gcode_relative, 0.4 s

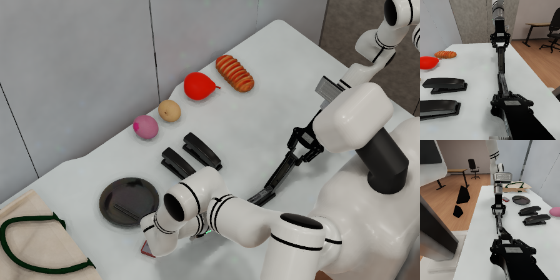R 283 -139 93, 2 76 -65, 100 -3 0, 28. L 291 31 17, -3 -77 -64, -100 4 0, 31. Camera -230 621 1426, 43 -39 -82, -68 -74 0

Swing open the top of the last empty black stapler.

T1 G91 G1 X0.6 Y-1.9 Z-1.8 A0.6 B-0.3 C0.3 S24.5
T2 G91 G1 X0.0 Y0.3 Z0.1 A0.0 B0.0 C0.0 S0.0
